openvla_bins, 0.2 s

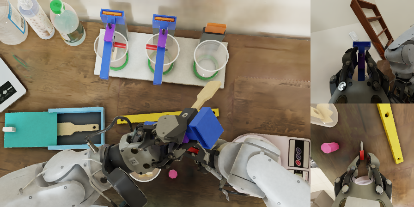R 107 118 988, -36 -2 93, 39 -91 13, 19. L 53 52 658, 85 -38 -37, 52 73 44, 19. Camera 1007, 0 -16 -99

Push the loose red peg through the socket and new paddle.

128 128 128 129 129 128 11 128 128 128 128 128 128 0
